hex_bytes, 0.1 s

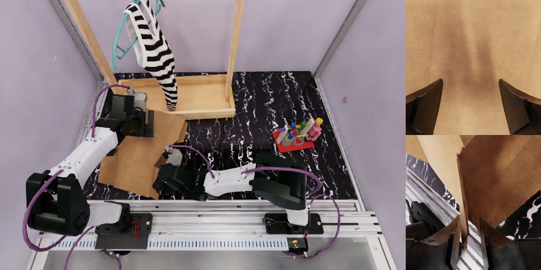R -188 792 248, -72 59 38, 70 63 35, 26. L -252 726 455, 9 76 64, 99 0 -14, 77. Camera 853, -1 86 51, 100 2 0

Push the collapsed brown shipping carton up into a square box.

80780081B800800800B777FD8008048008008001CA
